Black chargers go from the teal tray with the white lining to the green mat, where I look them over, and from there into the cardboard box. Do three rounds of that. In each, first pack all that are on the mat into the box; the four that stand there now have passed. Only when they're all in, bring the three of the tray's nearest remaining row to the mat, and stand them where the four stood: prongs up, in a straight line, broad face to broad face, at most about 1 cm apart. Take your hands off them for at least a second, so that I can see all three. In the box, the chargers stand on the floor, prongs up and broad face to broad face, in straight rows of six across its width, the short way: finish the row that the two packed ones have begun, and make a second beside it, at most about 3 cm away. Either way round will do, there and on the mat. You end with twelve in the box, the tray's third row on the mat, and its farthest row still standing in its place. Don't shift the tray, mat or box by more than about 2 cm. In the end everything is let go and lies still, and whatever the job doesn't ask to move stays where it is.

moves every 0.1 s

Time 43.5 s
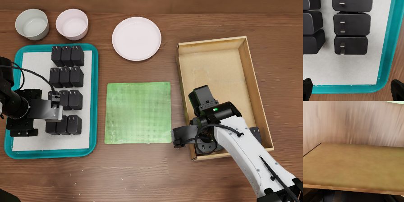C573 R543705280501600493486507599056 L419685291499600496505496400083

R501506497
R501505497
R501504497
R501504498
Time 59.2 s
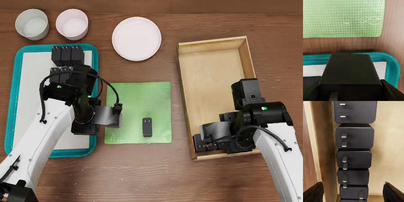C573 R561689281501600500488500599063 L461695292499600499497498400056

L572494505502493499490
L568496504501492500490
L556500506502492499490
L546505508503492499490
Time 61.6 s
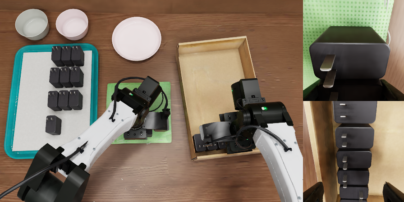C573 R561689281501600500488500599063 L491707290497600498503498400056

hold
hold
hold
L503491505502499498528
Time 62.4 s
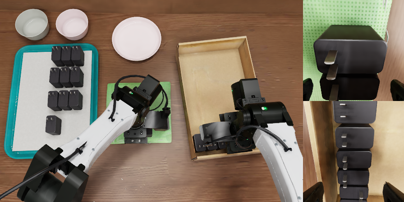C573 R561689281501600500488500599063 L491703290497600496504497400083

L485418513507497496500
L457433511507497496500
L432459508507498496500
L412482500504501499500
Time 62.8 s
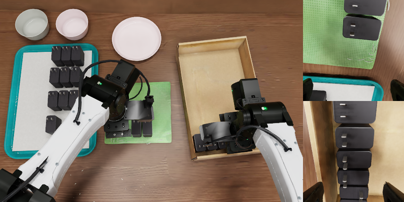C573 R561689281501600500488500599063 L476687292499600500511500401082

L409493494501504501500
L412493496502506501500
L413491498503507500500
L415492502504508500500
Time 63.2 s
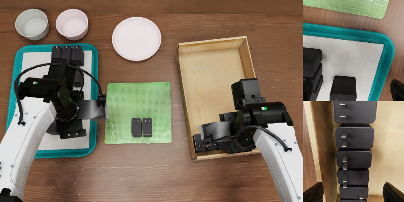C573 R561689281501600500488500599063 L445688292498600498515498401083

L416494505503509501500
L434506499501509500500
L449519495498509499500
L472522495498509499500
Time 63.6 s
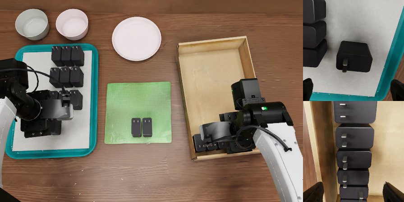C573 R561689281501600500488500599063 L423691292498600499513499401083

L487523492497507498500
L500512496498507499500
L505505499499506499500
L505501500500505499500
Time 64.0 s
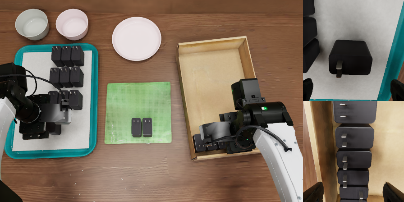C573 R561689281501600500488500599063 L421695291498600497509497400083

L503501499500504499500
L503501499500503499500
L502500499
L502500499
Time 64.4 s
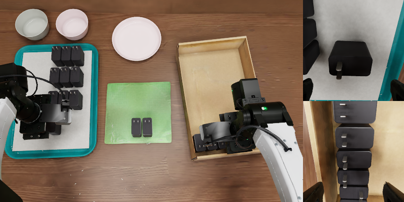C573 R561689281501600500488500599063 L422695291498600497508497400083

L502500499
L502500499
hold
L501499501
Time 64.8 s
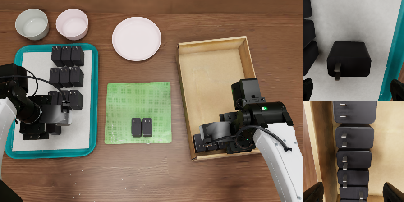C573 R561689281501600500488500599063 L422695291498600496506496400083

L501499501
L501499501
L501499501
hold
hold
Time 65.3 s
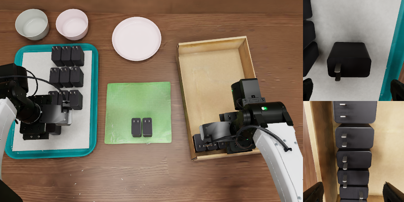C573 R561689281501600500488500599063 L422695291499600496505497400083

hold
hold
L500506501
L499514501
L500525499
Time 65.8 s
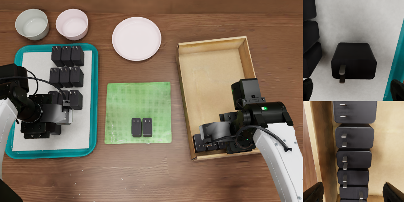C573 R561689281501600500488500599063 L422697292498600499505500400083

L500533496
L501530494496500499500
L501522493496500499500
L500512496
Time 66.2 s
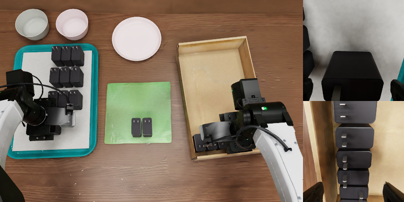C573 R561689281501600500488500599063 L422705292498600498506498400083

L500507497
L500506497
L500506497
L500506497
L500505497
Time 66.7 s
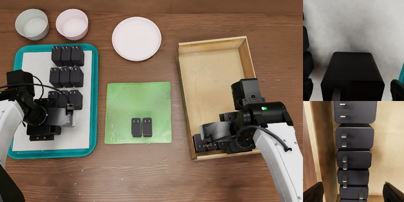C573 R561689281501600500488500599063 L422706292499600498505498400083

L500504497
L500502499
hold
hold
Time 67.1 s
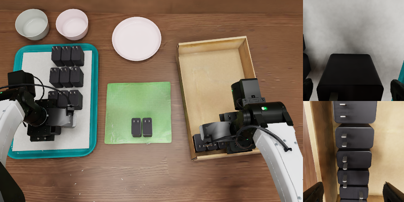C573 R561689281501600500488500599063 L422706291499600497505497400083

hold
hold
L497495502502499501460
L495491505503499501460
L496491505503499501478
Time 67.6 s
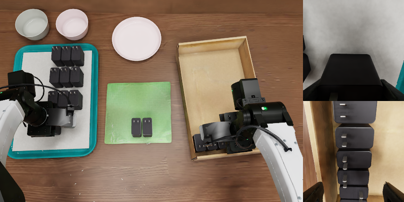C573 R561689281501600500488500599063 L422706291499600497505497400056

L497491506503499501485
L497491506503499501485
L497491506503499501485
L503481508505500501490
L509472510506501501490
L526460509506500501490
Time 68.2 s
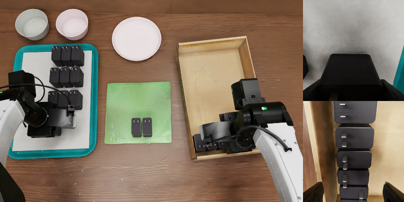C573 R561689281501600500488500599063 L423706290499600496505496400056

L542450512507500501490
L560453513508499501490
L569461512509496500490
L575477508506495500490
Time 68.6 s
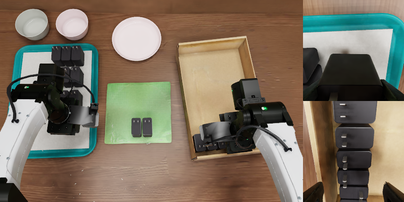C573 R561689281501600500488500599063 L444695291498600498498498400056

L577489506502493499490
L573493506502492499490
L569497505501491500490
L556502505501491500490
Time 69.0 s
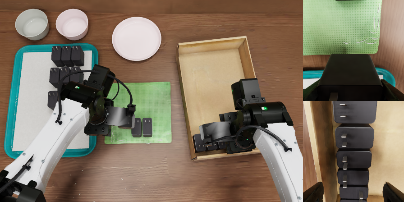C573 R561689281501600500488500599063 L467694291499600498497498400056

L547505507503492499490
L526510504502493500490
L512514501500494501490
L503509499500495501490
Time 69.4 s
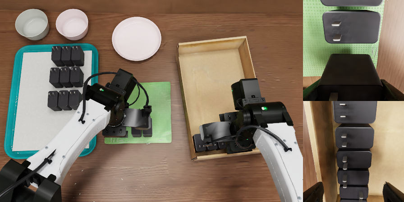C573 R561689281501600500488500599063 L478699290498600498501498400056

L500507498499496501490
L500503497
L500502499
L500502499
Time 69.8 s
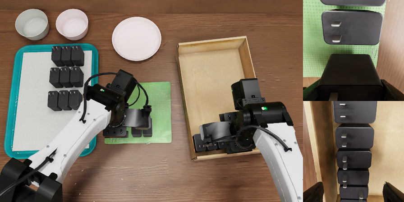C573 R561689281501600500488500599063 L478699290498600497503497400056

L500502499
L500502499
L500502499
hold
hold
